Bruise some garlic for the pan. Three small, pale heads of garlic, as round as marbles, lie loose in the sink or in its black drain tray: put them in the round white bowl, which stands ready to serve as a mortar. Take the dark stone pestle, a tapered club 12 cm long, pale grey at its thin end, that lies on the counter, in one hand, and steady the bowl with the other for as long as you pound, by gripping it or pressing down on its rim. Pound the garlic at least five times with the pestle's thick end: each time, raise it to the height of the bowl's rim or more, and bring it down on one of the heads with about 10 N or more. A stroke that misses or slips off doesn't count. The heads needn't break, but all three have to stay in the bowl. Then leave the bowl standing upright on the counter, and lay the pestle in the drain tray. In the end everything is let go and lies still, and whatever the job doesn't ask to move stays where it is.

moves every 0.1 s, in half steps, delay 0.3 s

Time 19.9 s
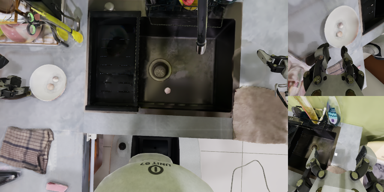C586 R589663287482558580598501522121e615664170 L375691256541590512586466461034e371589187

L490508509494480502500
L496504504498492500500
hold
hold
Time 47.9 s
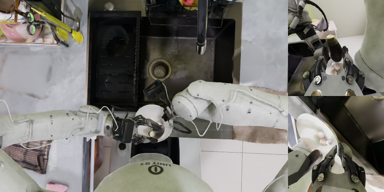C586 R509706230475594478571534561006e599628229 L502680214599497484484506402037e382628218

L474594507503498522490
L492528502500498506490
L492526502500498508490
L492526502500498508490
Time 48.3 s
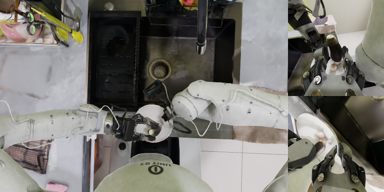C586 R509706230475594478571534561006e599628229 L500690215598506483483507402037e382630217

L492526502500498508490
L492526502500498508490
L492526502500498508490
L492526502500498508490
L492526502500498508490
L492526502500500508490
L492526502500500508490
L492526502500498508490
L490526503500498508490
L490526503500498508490
L496504500498498504490
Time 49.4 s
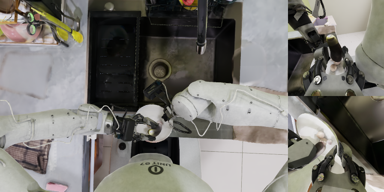C586 R509706230475594478571534561006e599628229 L500690215598506483483507402037e382630218

L502484500498498498490
L508448500497502490490
L514414499497504482490
R500500500500500500525 L489432513506514496490
R500500500500500500525 L457466522515526513490e477454479
R504482504500500502519 L441482553537528526490e475444475
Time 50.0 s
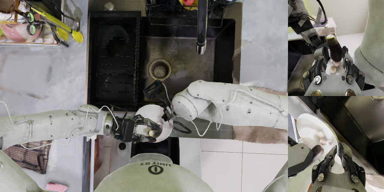C586 R509706230475594478571534561006e599628229 L501684214598502483483506402037e381628216

R508466508500500502505 L438486573556528531490
R523440521 L448490579558524529490
R538426530 L458494574553520525490
R548442544 L465506566545516526490
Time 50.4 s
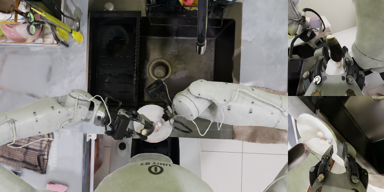C586 R510705231474594478572534561029e601626229 L492678219592517465462518409037e377619213

R553466547 L469514564539514526490
R542484536 L464534572546518534490
R527492525 L456548586554522541490
R510496507 L457552588554522543490
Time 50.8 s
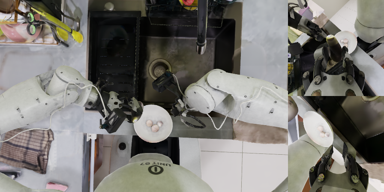C586 R518694237474594478571534562030e606621225 L483679232580547463444538426037e377610213

R504498502 L458552584550522541490
L465546566540518534490
Re496482504 L473538551531514526490
Re494478504 L465548560538520532490
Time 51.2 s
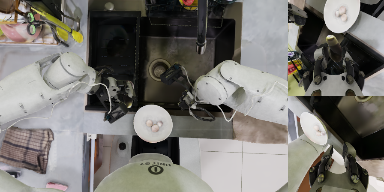C586 R522692241474594478571534561030e609619222 L475688246560576474425541449037e381605218

L456560576546524540490
L452564585550526543490
L452566583550528545490
L459558566540524538490
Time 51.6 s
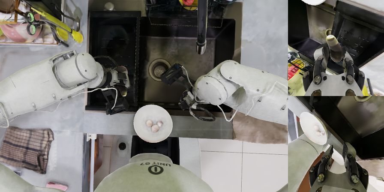C586 R523692241474594478572534561030e608617222 L467698259537593492410533471037e387602224

L467550552532520530490
Re494484504 L474552537523514523490e542510530
Re494484504 L481560523515508515490e541518528
L489562511506504508490
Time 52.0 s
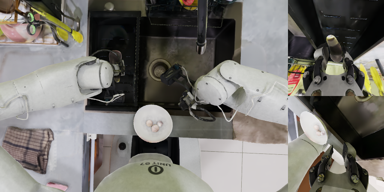C586 R523692241474594478571534561030e608617223 L457712277507597524400507499037e397603232

L494562504
L498546502
L498530502
L498514504502500500520
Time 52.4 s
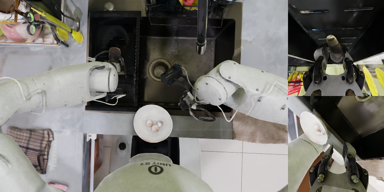C586 R523692241474594478571534561030e608615223 L455722282500594533400498505037e403606237

L498504502500500500520e510496503
L498500502500500500517e510492503
L496498506
L496500504
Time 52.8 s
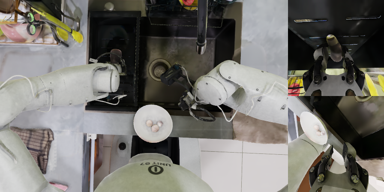C586 R523692241474594478571534561030e608615223 L455728281500594533400498505038e405611238

hold
hold
hold
hold
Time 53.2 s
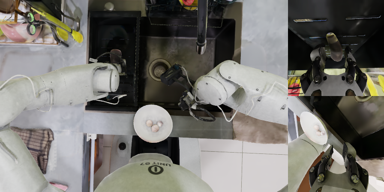C586 R523692241474594478571534561030e608615223 L454728282500594533400498505055e406609238

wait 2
L500482500
L500464500
L500430502
L502406502
L504404506
L504414504e499430478
L502440500e507444486
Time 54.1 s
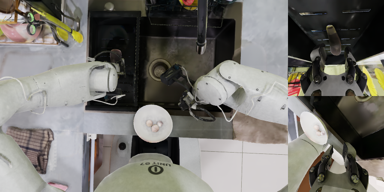C586 R523692241474594478571534561030e608615223 L454722281499595532400498505055e404605237

L500460504
L498484498
L500496498
hold
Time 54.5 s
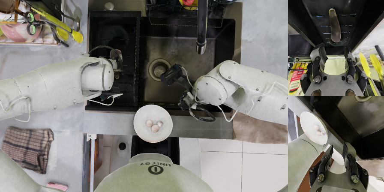C586 R523692241474594478571534561030e608615223 L454705282500594533400498505055e403592233

hold
hold
hold
hold
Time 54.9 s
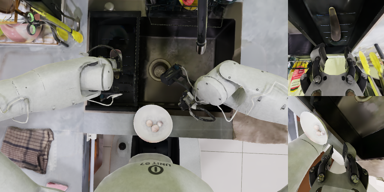C586 R523692241474594478571534561030e608615223 L454703282500594533400498505055e403590232

hold
hold
hold
hold
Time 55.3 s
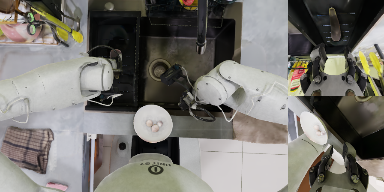C586 R523692241474594478571534561030e608615223 L454703282500594533400498505055e403590232

hold
hold
hold
hold
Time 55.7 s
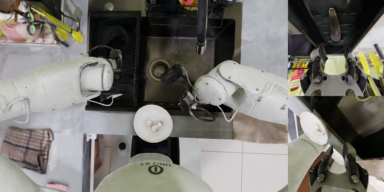C586 R523692241474594478571534561030e608615223 L454703282500594533400498505055e403590232

done
